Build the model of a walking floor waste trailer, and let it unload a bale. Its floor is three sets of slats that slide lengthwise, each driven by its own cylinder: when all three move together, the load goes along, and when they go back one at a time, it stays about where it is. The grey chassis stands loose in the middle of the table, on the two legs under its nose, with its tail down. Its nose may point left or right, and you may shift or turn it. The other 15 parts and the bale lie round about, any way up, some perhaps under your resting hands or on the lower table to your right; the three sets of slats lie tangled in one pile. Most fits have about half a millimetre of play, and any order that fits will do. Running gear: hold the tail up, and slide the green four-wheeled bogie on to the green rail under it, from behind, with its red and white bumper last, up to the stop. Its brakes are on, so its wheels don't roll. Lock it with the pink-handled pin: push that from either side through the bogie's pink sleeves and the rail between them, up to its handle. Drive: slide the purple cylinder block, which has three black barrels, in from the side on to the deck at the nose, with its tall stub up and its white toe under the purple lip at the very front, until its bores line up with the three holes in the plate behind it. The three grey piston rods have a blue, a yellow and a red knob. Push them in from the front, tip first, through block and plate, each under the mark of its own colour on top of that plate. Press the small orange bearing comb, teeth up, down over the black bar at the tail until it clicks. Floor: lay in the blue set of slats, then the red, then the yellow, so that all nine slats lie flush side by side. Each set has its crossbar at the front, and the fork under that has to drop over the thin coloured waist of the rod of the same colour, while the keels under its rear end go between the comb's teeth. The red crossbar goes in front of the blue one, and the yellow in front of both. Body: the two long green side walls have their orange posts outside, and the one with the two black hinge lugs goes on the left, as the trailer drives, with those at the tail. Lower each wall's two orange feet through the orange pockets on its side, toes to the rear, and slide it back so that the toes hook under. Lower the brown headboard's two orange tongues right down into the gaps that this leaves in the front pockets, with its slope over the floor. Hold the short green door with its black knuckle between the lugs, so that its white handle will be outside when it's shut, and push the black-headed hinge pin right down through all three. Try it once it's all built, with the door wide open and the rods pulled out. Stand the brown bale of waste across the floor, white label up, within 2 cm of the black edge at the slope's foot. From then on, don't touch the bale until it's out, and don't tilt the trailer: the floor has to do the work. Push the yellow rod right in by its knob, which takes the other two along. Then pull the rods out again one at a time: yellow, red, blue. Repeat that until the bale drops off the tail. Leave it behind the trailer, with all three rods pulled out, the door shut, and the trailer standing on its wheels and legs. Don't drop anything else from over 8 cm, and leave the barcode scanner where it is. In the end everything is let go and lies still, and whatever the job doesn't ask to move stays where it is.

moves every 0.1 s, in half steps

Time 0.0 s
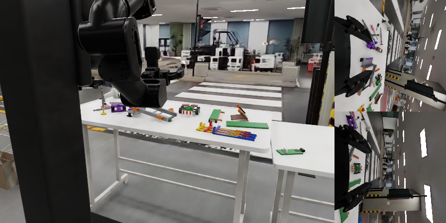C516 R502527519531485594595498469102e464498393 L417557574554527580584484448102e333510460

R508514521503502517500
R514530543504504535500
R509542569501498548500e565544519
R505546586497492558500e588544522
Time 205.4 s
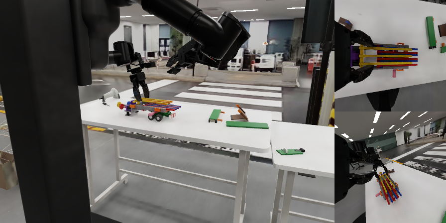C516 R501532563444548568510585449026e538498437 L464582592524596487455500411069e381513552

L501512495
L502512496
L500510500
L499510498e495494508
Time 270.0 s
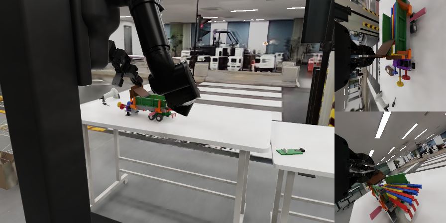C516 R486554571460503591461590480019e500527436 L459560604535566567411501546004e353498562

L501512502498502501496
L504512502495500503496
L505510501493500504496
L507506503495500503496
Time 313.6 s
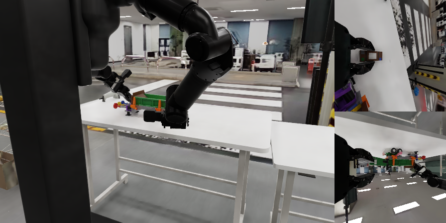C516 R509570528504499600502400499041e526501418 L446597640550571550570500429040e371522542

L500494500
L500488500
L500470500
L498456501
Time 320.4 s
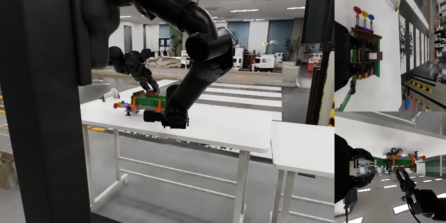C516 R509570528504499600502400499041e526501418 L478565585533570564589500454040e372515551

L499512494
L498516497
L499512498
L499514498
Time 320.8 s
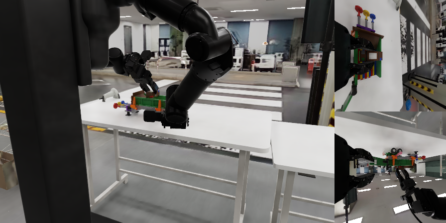C516 R509570528504499600502400499041e526501418 L478567585533570563589500454040e372516550

L500514500
L499514498
L499512498
L499514498
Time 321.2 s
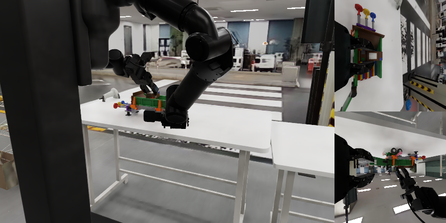C516 R509570528504499600502400499041e526501418 L478570585533570563589500454040e372516550

L499512498
L499512498
L502514499
L499514498
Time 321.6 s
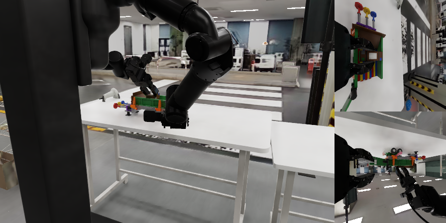C516 R509570528504499600502400499041e526501418 L478572585533570563589500454040e372517549

L499514498
L500514500
L499512498
L499512498
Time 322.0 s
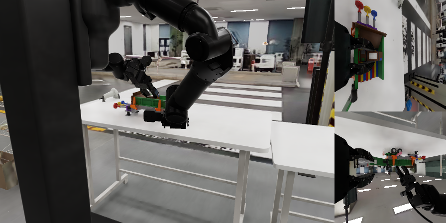C516 R509570528504499600502400499041e526501418 L478574585533570563589500454040e373517548

L501514497
L499512498
L499510498
L500508500
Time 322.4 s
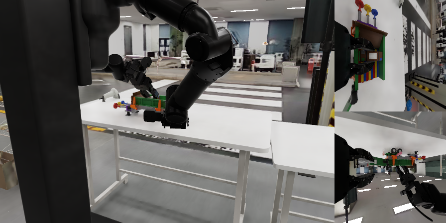C516 R509570528504499600502400499041e526501418 L478576585533570563589500454040e373518548

L499508498
L501508497
L500508500
L499508498
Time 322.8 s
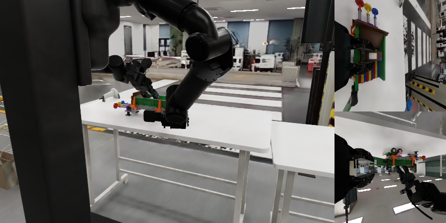C516 R509570528504499600502400499041e526501418 L478577585533570563589500454040e373518547

L499506498e499508491
L499504498e499508491
hold
hold
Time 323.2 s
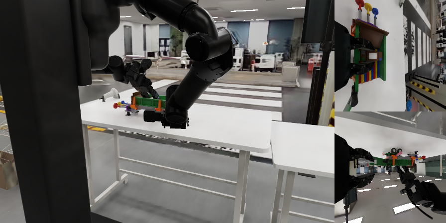C516 R509570528504499600502400499041e526501418 L478578585533570563589500454040e373519546

hold
L499502498498500501521
L499500498498500501521
L500500500500500500519
L501500502500500500509
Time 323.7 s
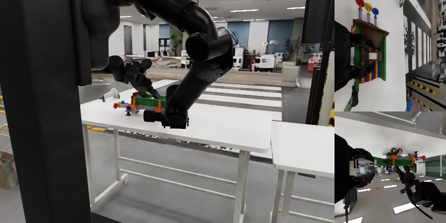C516 R509570528504499600502400499041e526501418 L478578585533571563589500454058e373519546

hold
hold
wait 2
L492476486
L485452472
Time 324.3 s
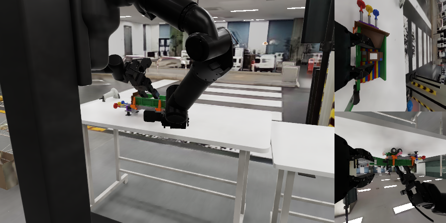C516 R509570528504499600502400499041e526501418 L477575583532571563589501454059e371518547

L467432480496500500500
L449426493492500502500
L439438523491500505500
L444456531487500505500
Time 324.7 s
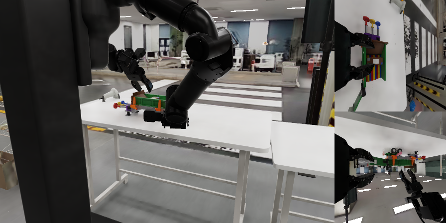C516 R509570528504499600502400499041e526501418 L467564582530577557589500454059e363514551

L440466540484498508500e461470524
L441474545484500508484
L441484549485500509484
L439490550485498509488
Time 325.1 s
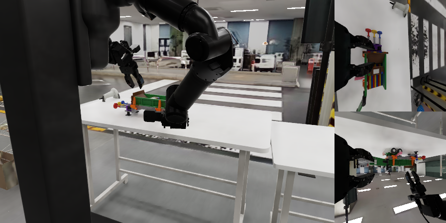C516 R509570528504499600502400499041e526501418 L455561590525585546588499453047e356507556

L439498550485498509482
L438506551485498509485
L438512551485498509489
L439518550485498509486
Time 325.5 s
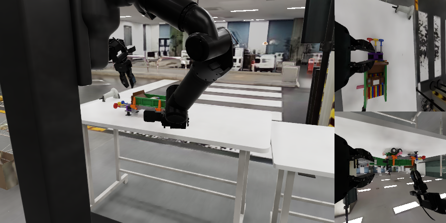C516 R509570528504499600502400499041e526501418 L443562598519592535588499453031e352501560

L441526549484498512489e490460522
L440530548484498512492e497462523
L441536545486498511495
L445546540485498509500
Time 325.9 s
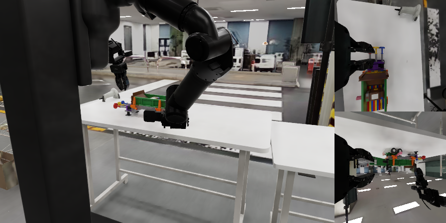C516 R509570528504499600502400499041e526501418 L432569607513596524589499454021e352495564

L452546533486498508500
L463542527491498508500
L474540518494500506500
L481534511495500503500
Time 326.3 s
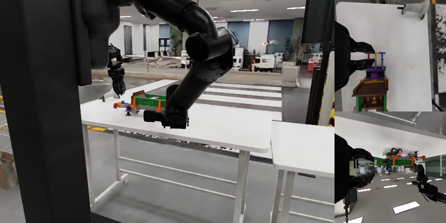C516 R509570528504499600502400499041e526501418 L426577611510598517589499454020e355494565

L483528510495500503500
L489518509
L493516504
L494516501
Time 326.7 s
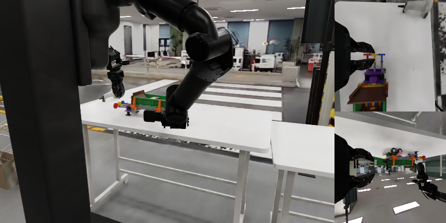C516 R509570528504499600502400499041e526501418 L425580613509598516589499454020e356494565

L494518501
L494518501
L496518500
L496518500
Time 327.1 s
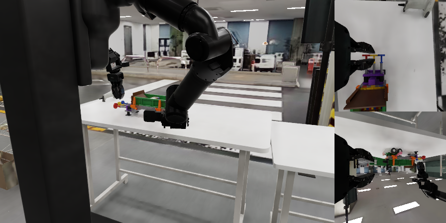C516 R509570528504499600502400499041e526501418 L424583613509598516589499454020e357494565

L495514499
L496508500
L497504499
hold
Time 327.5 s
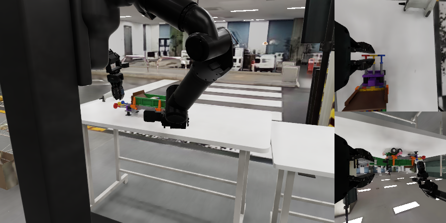C516 R509570528504499600502400499041e526501418 L424584613509598515589499454020e357495565

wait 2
L497508499
L497514502
L500524500
L502530499
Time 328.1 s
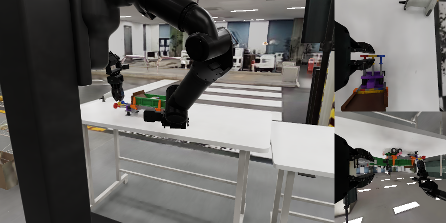C516 R509570528504499600502400499041e526501418 L424587614509598516589500454020e358496565

L514520489
L526508485
L539500479
L549500473
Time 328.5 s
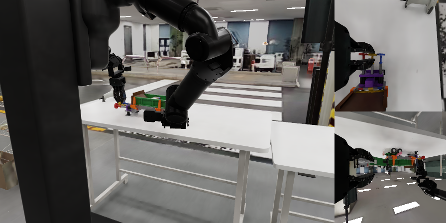C516 R509570528504499600502400499041e526501418 L427589612507598517589502455020e361497564

L553500471
L546500475
L534500479
L529500483
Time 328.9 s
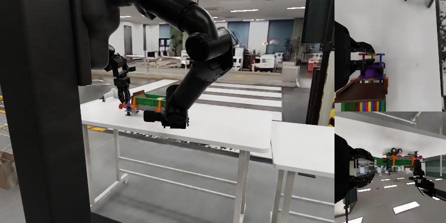C516 R509570528504499600502400499041e526501418 L434589608507598516589501454020e364499564

L518500487
L511500491
L489500502
L474500511
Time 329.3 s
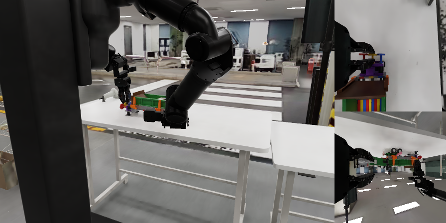C516 R509570528504499600502400499041e526501418 L435589607509598515589500454020e364499564

L455500522
L447498529
L447498529
L453498526
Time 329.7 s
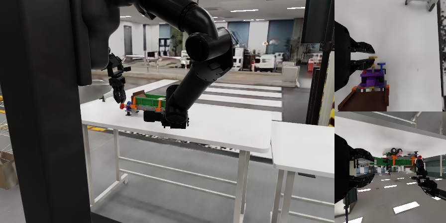C516 R509570528504499600502400499041e526501418 L426589612509598515589499454020e359497564

L474498515
L479498515e493504497
L479500512e493504497
L488488507
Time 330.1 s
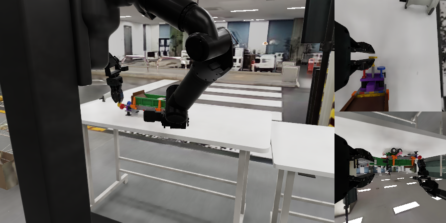C516 R509570528504499600502400499041e526501418 L422589614509598515589499454020e358497564

L497474502
L506470499
L512472497
L511484498
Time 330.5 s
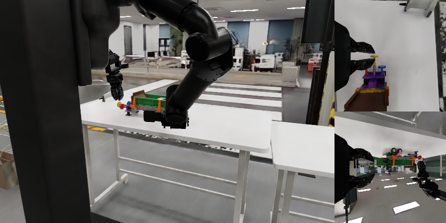C516 R509570528504499600502400499041e526501418 L423585613508598515589500454020e357496564

L505492501
hold
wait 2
L511500484
L519500465
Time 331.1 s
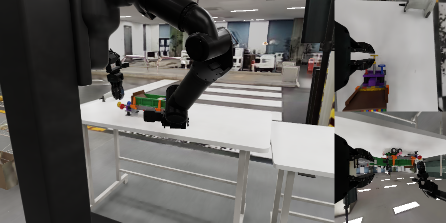C516 R509570528504499600502400499041e526501418 L424584612508598516589500454020e357497564

L522504452
L522504452
L521504457
L519502461
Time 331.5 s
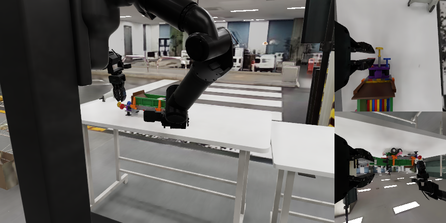C516 R509570528504499600502400499041e526501418 L429584603508598516589500454020e355500562

L512508474
L509514483
L501522495
L500530496
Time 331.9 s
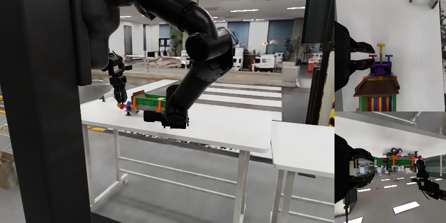C516 R509570528504499600502400499041e526501418 L430587600509598516589499454020e355501561

L483522506
L470510513
L457502521
L453500526
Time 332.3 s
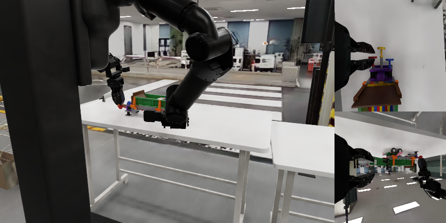C516 R509570528504499600502400499041e526501418 L425589602509598515588499453020e353501560

L455500527
L461500524
L469500518
L473500516
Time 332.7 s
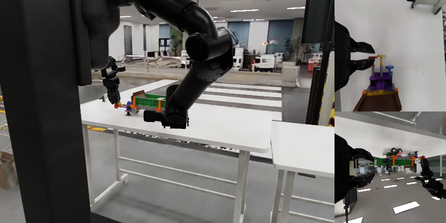C516 R509570528504499600502400499041e526501418 L419589605509598515589499454020e350499560

L493482511
L505464509
L536470521
L560488530e565506515
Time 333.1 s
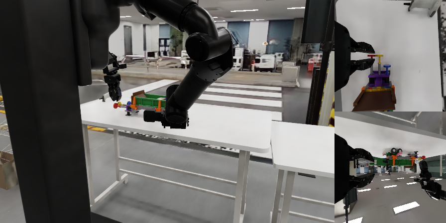C516 R509570528504499600502400499041e526501418 L423585608509598515589500454020e353498562

L544498523e555508509
L537500522
L545500532
L558498526
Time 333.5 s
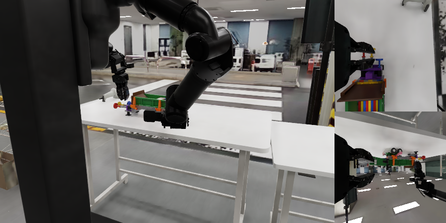C516 R509570528504499600502400499041e526501418 L433584613509598515589499453020e365498565

L541500526
L521508520
L516512511
L501524506
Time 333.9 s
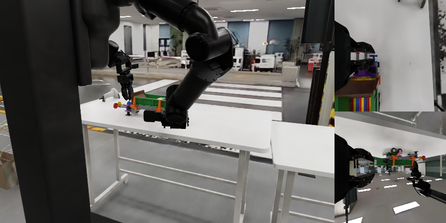C516 R509570528504499600502400499041e526501418 L438586616509598515589499454020e373496566

L498528504
L482520509
L470508513
L457502521
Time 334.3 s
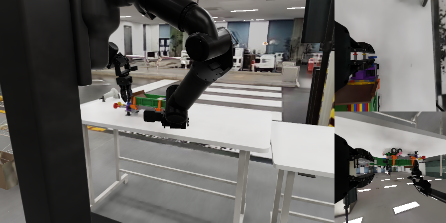C516 R509570528504499600502400499041e526501418 L436589617509598515589499453020e373496566

L450502525
L454502525
L458502520
L468500517
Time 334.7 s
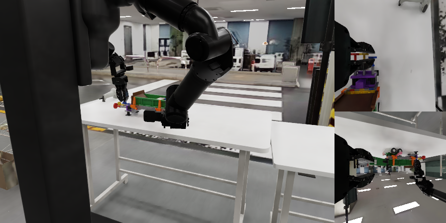C516 R509570528504499600502400499041e526501418 L428589621509598515589499454020e369495567

L470500516
L486488508
L495474503
L506470499
